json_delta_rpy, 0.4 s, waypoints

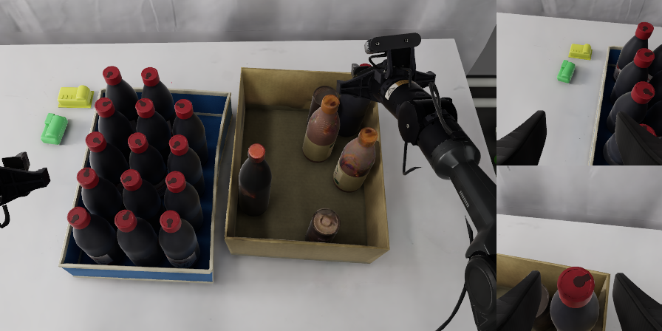R 520 -242 224, 84 9 -54, 11 -99 0, 53. L 293 336 306, 76 10 -64, 13 -99 -1, 54. Camera -3 0 865, 46 -2 -89, -2 -100 1

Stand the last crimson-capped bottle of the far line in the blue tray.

{"right": {"position": {"x": 4.6, "y": 1.0, "z": -7.6}, "rotation": {"roll": 0.0, "pitch": -0.1, "yaw": -0.1}, "grip": 0.55}, "left": {"position": {"x": 1.7, "y": -0.2, "z": -1.6}, "rotation": {"roll": 0.0, "pitch": 0.8, "yaw": -0.2}}}
